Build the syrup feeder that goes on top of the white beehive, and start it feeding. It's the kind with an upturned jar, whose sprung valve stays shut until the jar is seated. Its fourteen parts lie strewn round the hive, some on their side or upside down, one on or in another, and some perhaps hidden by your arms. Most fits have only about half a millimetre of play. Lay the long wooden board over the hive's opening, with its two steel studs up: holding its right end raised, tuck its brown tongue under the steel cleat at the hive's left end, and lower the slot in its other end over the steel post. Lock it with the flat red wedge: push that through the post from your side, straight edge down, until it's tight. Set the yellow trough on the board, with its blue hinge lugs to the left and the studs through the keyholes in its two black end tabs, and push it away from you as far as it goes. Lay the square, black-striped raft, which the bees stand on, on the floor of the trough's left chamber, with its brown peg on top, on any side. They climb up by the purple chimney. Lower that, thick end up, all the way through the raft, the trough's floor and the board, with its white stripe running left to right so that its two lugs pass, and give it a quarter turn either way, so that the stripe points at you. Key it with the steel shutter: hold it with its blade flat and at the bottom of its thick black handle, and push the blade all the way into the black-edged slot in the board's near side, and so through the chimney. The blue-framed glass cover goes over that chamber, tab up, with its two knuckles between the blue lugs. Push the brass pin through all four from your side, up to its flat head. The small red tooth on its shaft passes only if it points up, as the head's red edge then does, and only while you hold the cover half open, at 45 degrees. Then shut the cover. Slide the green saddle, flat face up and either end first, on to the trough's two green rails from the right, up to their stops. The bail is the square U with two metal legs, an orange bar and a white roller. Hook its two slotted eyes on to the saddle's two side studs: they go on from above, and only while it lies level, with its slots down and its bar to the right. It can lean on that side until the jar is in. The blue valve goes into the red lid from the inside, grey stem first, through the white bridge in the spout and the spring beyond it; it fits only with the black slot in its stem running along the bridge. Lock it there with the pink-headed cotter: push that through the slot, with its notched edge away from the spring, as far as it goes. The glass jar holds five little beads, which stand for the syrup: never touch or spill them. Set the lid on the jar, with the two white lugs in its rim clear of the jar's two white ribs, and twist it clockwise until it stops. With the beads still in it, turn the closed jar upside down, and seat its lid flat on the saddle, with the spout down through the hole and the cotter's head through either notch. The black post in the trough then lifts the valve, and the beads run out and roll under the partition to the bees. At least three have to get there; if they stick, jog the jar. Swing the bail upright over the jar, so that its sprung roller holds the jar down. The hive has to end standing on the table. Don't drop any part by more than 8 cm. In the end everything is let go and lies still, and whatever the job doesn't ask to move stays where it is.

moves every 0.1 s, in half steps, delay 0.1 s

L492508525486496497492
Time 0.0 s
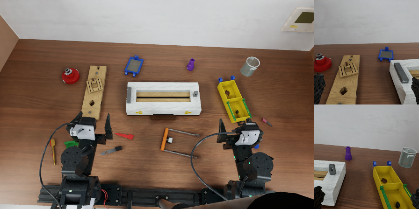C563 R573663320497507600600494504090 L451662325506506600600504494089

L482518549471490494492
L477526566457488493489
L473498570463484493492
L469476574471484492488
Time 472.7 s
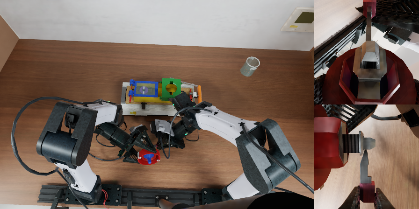C563 R507691303434568468487532594013 L499681291583526451545417532079

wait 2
R498498500
R496498500
R494496500
R494496500
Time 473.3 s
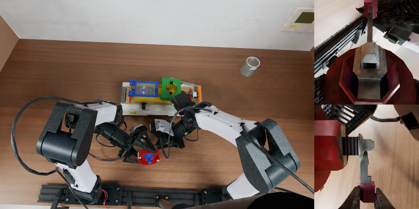C563 R506691303434568468487532594013 L499681291583526451545417532079

R492496501
R492496499
R492496499
R492496499
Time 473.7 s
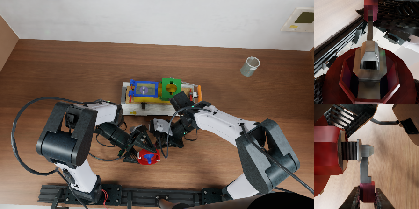C563 R505690303435569468488532594013 L499681291583526451545417532079

R490494501
R490494501
R490494501
R490494501
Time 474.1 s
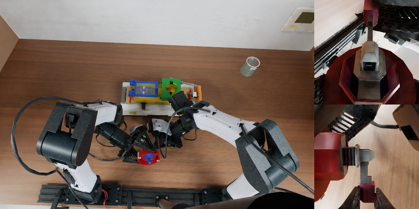C563 R504690303435569468487532594013 L499681291583526451545417532079

R492496501
R492496501
R492496501
R490496503
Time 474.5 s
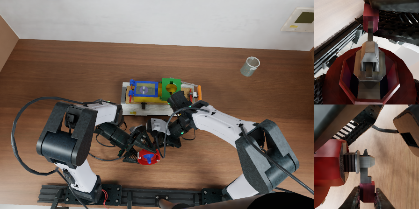C563 R503689303435569468487532594013 L499681291583526451545417532079

R490496503
R492496501
R492498503
R492498503
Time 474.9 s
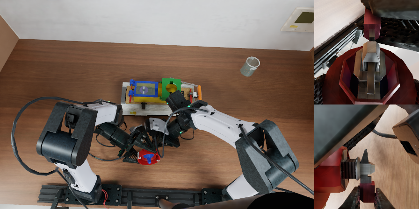C563 R502688303434568468487531594013 L499681291583526451545417532079

R494500500
R496500500
hold
hold
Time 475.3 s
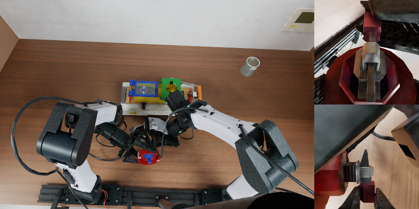C563 R501688303434569468487531594013 L499681291583526451545417532079

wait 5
R500502500
hold
R500502500500500500514
R500502500500500500512
R500502500498500500509
R504506498
R506506500
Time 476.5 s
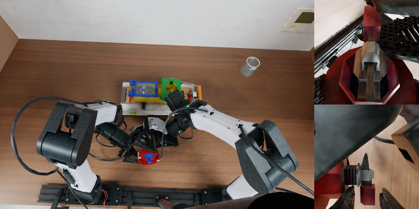C563 R501687304434568468487531594025 L499681291583526451545417533079

R506508500
R512502503
R518496505
R521488509
R521484515504502500500
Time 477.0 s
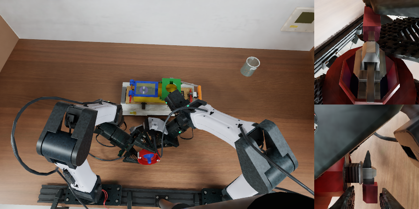C563 R502687303435568467487533594025 L499681291583526451545417533079

R530472522506502502500
R538460525506504504500
R535462538515516507500
R527468542523528510500
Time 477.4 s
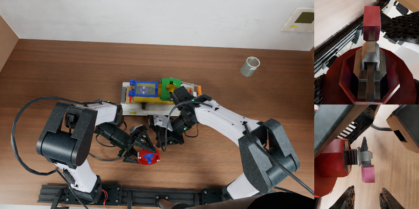C563 R506685306435569468491535593025 L499681291583526451545417533079

R525478536523540508493
R532498524512548503493
R536510523504552498494
R538514525502556498500
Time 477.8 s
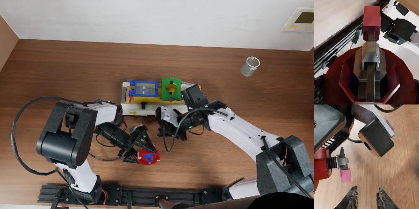C563 R507680313425565491504518598018 L499681291583526451545417533079

R538514529502558498495
R538516529502558498500
R538518531502560498500
R540520531504560500500
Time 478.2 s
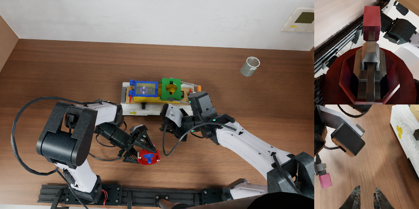C563 R510680319423562515528512595013 L499681291583526451545417533079

R541518533504562500500
R543520535504562500500
R541520533506562500495
R541520533506562500495
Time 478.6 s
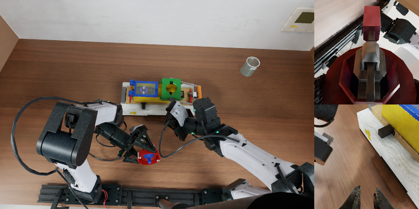C563 R513680325428557539552507585011 L499681291583526451545417533079

R543518535508562501500
R545518539510564501500
R549520539510564501494
R551524538508564501494
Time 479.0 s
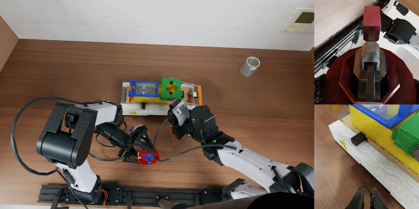C563 R515680331438550560571503570003 L499681291583526451545417533079

R555530538506566500500
R555530536506566500500
R553532536506554500500
R550534532502542498500
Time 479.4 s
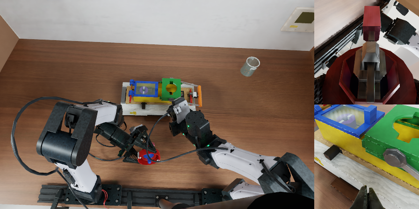C563 R518680337453543577586503551000 L499681291583526451545417533079

R544536525500530494500
R537526515500522494500
R531518514500518496500
R527514514502514498500
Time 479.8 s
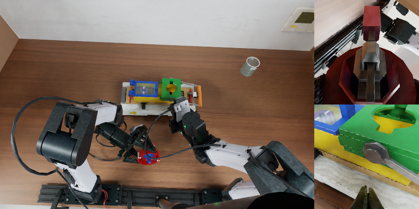C563 R520684340461543581591502542000 L499681291583526451545417533079

R525514518502512498500
R526516520500512496500
R524514520500512496500
R517504517504510498500
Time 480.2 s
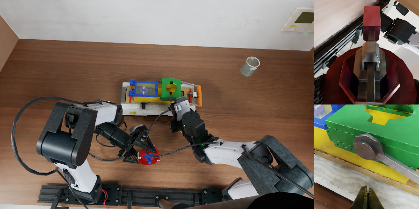C563 R521687342463544582592502540000 L499681291583526451545417533079

R515494517506508500500
R517492513504508500500
R517494511504508498500
R517492511504508498500
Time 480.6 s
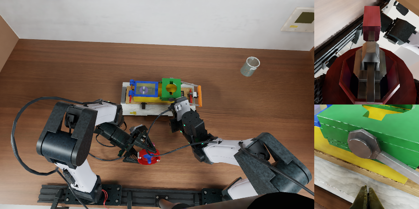C563 R521688343464544582592502540000 L499681291583526451545417533079

R517492511504508498500
R513492509504508500500
R511494507504506500500
R506494506
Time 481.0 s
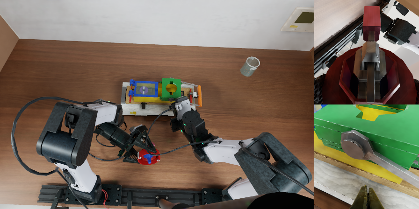C563 R522688343465544583593501538000 L499681291583526451545417533079

R506498504
hold
hold
hold
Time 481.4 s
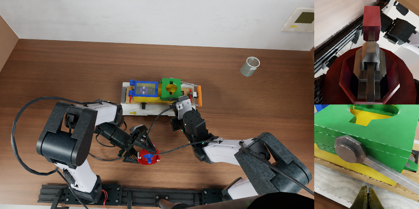C563 R523687344467543584593501536000 L499681291583526451545417533079

hold
R496500506500502500500
R493502513500506498500
R493502517500506498500
R495506512
R499508508
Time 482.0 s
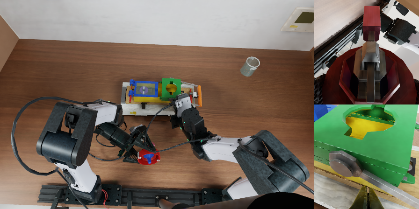C563 R523686347469541586594500534000 L499681291583526451545417533079

R499510508
R499510508
R501510508
R501508510
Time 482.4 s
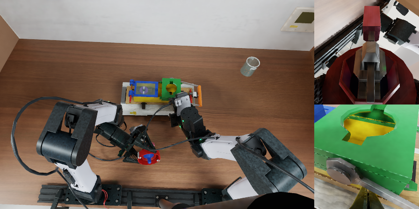C563 R523686348470541586594500533000 L499681291583526451545417533079

R501508512
R499506508
R499504508
R499504508
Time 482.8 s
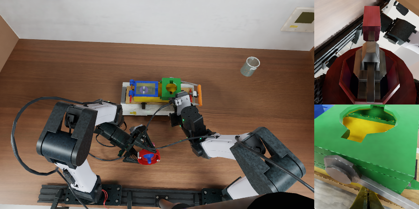C563 R523687348469542585594500534000 L499681291583526451545417533079

R501502508
R501502508
R501500508
R501498508
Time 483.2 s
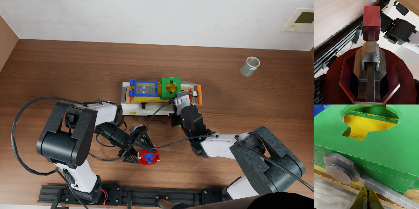C563 R523688348469543585594500534000 L499681291583526451545417533079

R501498508
R501498508
R501498508
R501498508
R501498508
R501498508
R501498508
R501498508
R500498498 L505472508514504499490
R499498490 L509444517530506498490
R499498490 L510448521530506498490
R499498480 L512446529536504497490
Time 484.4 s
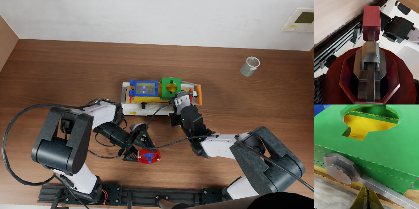C563 R523688348469543585594500534000 L500677292583529452544414525079

R498498472 L512446529536504499490
R503488456 L515438535544506499490
R502480440 L517434539548506499490
R509470429 L517440539548506499490
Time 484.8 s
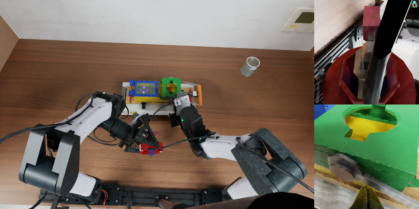C563 R523686347471543586594499533000 L502667296583537457543410505079

R519468428 L515442539548506499490
R545470451498504504514 L515450537544504497490
R564474473500504504509 L512458533540504497490
R575484487500504502505 L512460529536504499490
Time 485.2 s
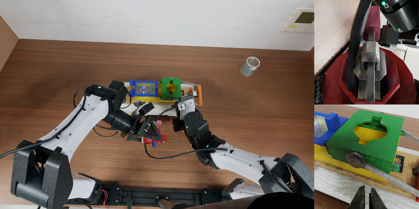C563 R526677341472541587595499531007 L504659301582545465541410482079

R551502484 L510470521526502500490
R543502483496492498500 L510468523528502498490
R551504486496492496500 L512466525530502498490
R564492491498494498500 L514460531536504497490
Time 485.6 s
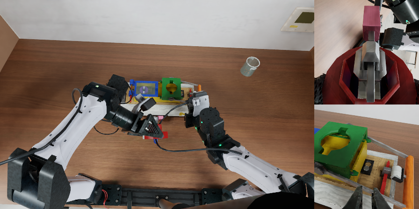C563 R537673342476540589597500526009 L504657303582548469540413472079

R535498485498490500500 L510466523528502498490
R531500488498488500500 L510468523528502496490
R538494493500490500500 L512466525532504496490
R554486500502492500500 L514460529538504495490
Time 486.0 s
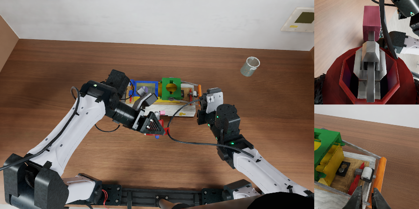C563 R550670345481540590598499522009 L506653306582551475539418459079

R528486496502490502500 L510464523530504496490
R524480502504488502515 L510466521532504498490
R535476508506490502515 L512466525536504497490
R551472512508492501507 L514462529542506495490
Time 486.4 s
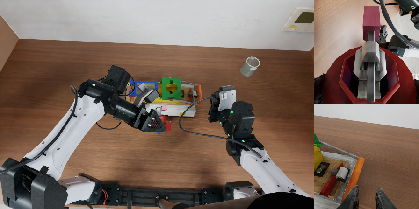C563 R561668346483539590598499519020 L507651309582553480537423448079

R525486506504490502500 L510466523532504496490
R523492508502488502510 L510466523532504496490
R533492514502490502510 L512466525536504495490
R551486518506494500505 L514462529542506495490
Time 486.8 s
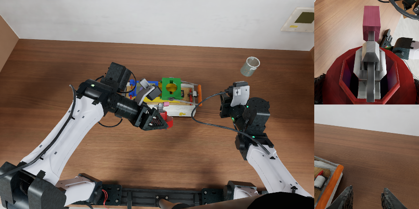C563 R571665350486537592599498516030 L508648312583554486535430438079

R525488510504492500500 L510466521534504496490
R523490512506490502500 L510466523534504498490
R534490520506492502500 L512466525536504497490
R552494524506496502500 L512466529542504495490
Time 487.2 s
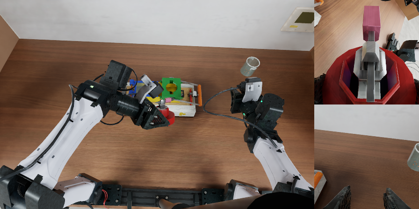C563 R582663353489535593599497513033 L510646315583554492533438429079

R525496516504494502500 L510468523534504496490
R525498518504494502515 L507470520532504498490
R534500524506496502515 L510474523536504497490
R554502530506500502507 L512472529542504497490
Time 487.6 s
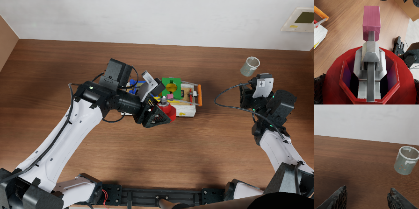C563 R592662358492532594600497509044 L511644318584554498531449420079

R527504518 L509478519532504498490
R526508522504496504512 L507484518528504500490
R532508530508498503512 L510486521532504500490
R549518539506502504506 L510486523538504497490
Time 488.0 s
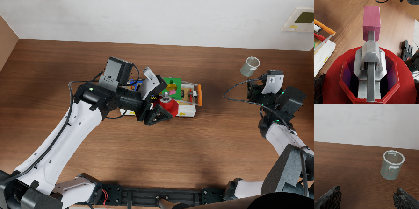C563 R602662363497528596600496505056 L512641321586552505529461413079

R526518522 L507492516528502500490
R522524526502502506512 L505502514524502500490
R527526536508504505512 L507504518528502500490
R539540545507508508506 L508506522532502500490
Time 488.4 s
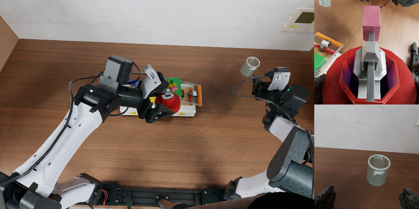C563 R610664367500526597600495501065 L514639324587549510527472408079

R524540526501506510500 L505506514524502502490
R516544529503508508512 L505508514524502502490
R515546539506508506512 L507510518530502500490
R518566549505512508506 L507512520534502500490
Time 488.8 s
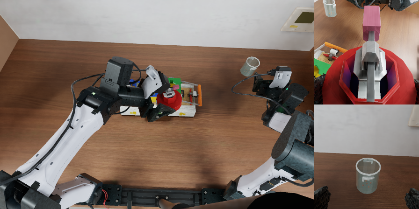C563 R617669375505519598600495496080 L515640327588545516525486404079

R506558530499508510500 L505512512524502502490
R494558529501508510506 L502508506514500503490
R483556537507506508506 L500502504508500503490
R477580546505508510500 L500500504506498502490
